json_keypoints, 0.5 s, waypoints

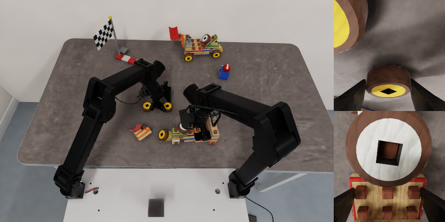R 239 -171 66, 1 0 -100, 99 10 1, 77. L 382 -41 20, -20 -46 -87, 91 -41 1, 51. Camera -142 -32 836, 52 -1 -86, 0 -100 1
{"right": {"points": [237.9, -170.4, 185.5, 190.1, -175.5, 65.3, 287.0, -165.5, 65.8]}, "left": {"points": [405.4, 13.7, 123.5, 414.0, -55.9, 19.8, 349.0, -27.0, 19.4]}}

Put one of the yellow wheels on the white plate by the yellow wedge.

{"right": {"points": [238.7, -170.4, 194.5, 210.0, -173.5, 74.7, 266.0, -167.7, 74.4]}, "left": {"points": [404.6, 13.8, 145.8, 394.5, -47.4, 42.1, 367.3, -35.3, 41.8]}}
